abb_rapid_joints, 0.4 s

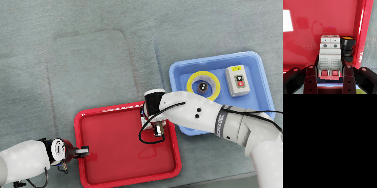R joints -61 -5 88 -60 36 -30 67, 397 -39 54, 0 0 -100, 100 -1 0, 39. L joints -83 31 -144 -86 -129 -8 16, 334 217 28, -2 -26 -97, -8 -96 26, 18. Camera 191 43 1159, 26 -5 -96, -19 -98 0
T_ROB_R: MoveAbsJ [-60.6,-5.0,88.2,-60.2,35.8,-29.7,66.6], vmax, fine, tool0;
T_ROB_R: g_MoveTo 39.0;
T_ROB_L: MoveAbsJ [-83.1,31.4,-144.5,-85.6,-129.3,-8.3,16.0], vmax, fine, tool0;
T_ROB_L: g_MoveTo 17.9;

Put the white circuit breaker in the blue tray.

T_ROB_R: MoveAbsJ [-63.8,-11.2,85.8,-71.7,30.3,-27.4,73.7], vmax, fine, tool0;
T_ROB_R: g_MoveTo 0.0;
T_ROB_L: g_MoveTo 0.0;
